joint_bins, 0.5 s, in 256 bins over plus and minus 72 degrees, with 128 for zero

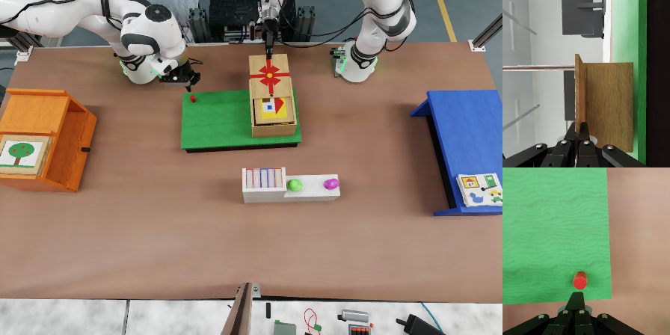R joints -63 56 114 -157 -55 114 94, 207 -240 165, 0 0 -100, 1 -100 0, 0. L joints -74 43 -47 -126 80 56 -77, 59 93 173, 100 -5 0, 0 2 -100, 5. Camera 853 32 1049, -32 -1 -95, 0 100 -1

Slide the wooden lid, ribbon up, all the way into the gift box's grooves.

128 128 128 128 128 128 128 1 137 122 130 120 134 135 129 1
